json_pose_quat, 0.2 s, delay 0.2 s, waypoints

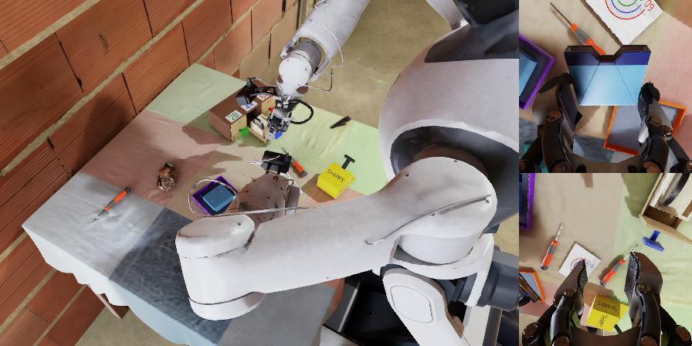R 414 -103 112, 22 15 -96, 9 -99 -13, 45. L 315 81 64, 21 -47 -86, -95 -29 -8, 68. Camera 69 600 969, 29 -52 -80, -87 -48 0
{"right": {"position": [0.414, -0.103, 0.112], "rotation": [0.070, -0.991, -0.037, -0.112], "gripper": 0.045}, "left": {"position": [0.315, 0.081, 0.064], "rotation": [0.127, 0.768, -0.582, 0.234], "gripper": 0.068}}

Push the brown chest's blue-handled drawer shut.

{"right": {"position": [0.401, -0.117, 0.090], "rotation": [0.003, -0.980, 0.080, -0.182], "gripper": 0.046}, "left": {"position": [0.277, 0.114, 0.057], "rotation": [0.061, 0.751, -0.648, 0.111], "gripper": 0.027}}
